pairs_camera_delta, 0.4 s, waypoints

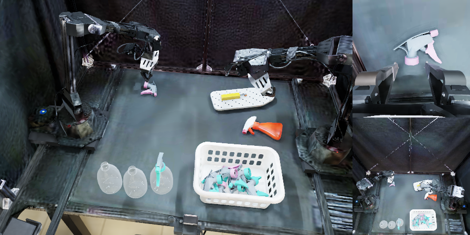R 359 -105 1079, 67 42 61, -15 -73 67, 44. L -125 -185 1275, -18 61 77, -22 74 -64, 43. Camera 900, 0 -66 -75

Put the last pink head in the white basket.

R: position x=+0 y=+0 z=+0 rotation rx=+0.0 ry=-0.1 rz=+0.0 grip=+1 | L: position x=-6 y=+4 z=+6 rotation rx=-1.0 ry=-1.8 rz=+0.3 grip=+1
